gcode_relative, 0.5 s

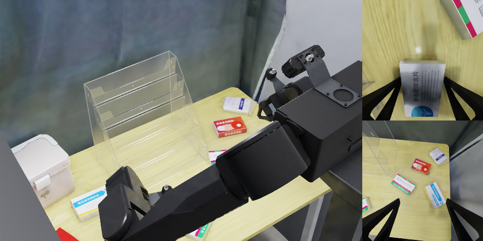R 369 -264 207, 57 0 -82, 0 -100 0, 99. L 382 232 18, -4 -16 -99, -98 21 0, 88. Camera -417 740 1270, 58 -47 -67, -63 -78 0

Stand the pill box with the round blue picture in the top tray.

T2 G91 G1 X2.2 Y-0.2 Z1.0 A0.0 B-0.1 C0.1 S71.6
